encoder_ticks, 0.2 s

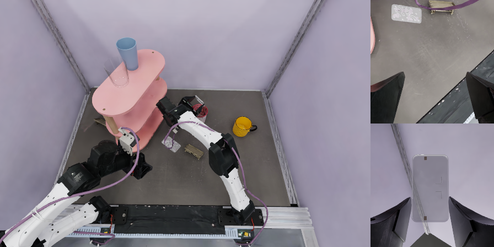R joints 42 129 117 -58 63 -101, 480 -107 219, 71 -55 -44, 67 71 19, 54. L joints -39 44 50 -40 8 -14, 175 123 222, 54 -64 -55, -60 -75 28, 88. Camera -108 -36 973, 53 -1 -85, 1 -100 2
2523,3510,3384,1394,2767,902,54,1600,2547,2615,1596,2143,1893,88

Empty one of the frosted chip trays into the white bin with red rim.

2568,3348,3213,1398,2580,1046,42,1590,2534,2643,1528,2168,1939,88
